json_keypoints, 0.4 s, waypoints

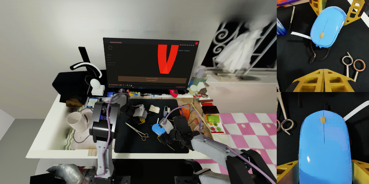R 260 -79 45, 41 45 -80, 72 -69 -2, 61. L 323 47 77, -23 -75 -62, -96 29 0, 0. Camera -52 77 812, 64 0 -77, 0 -100 1
{"right": {"points": [210.9, -132.1, 140.7, 230.4, -50.4, 45.8, 289.2, -106.7, 44.4]}, "left": {"points": [350.2, 137.0, 151.1, 313.1, 49.7, 77.0, 332.2, 43.9, 76.9]}}

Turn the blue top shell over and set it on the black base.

{"right": {"points": [229.2, -118.5, 140.1, 255.2, -38.0, 47.0, 308.8, -91.1, 46.6]}, "left": {"points": [349.3, 137.1, 149.5, 312.7, 49.8, 75.2, 331.9, 44.3, 74.9]}}
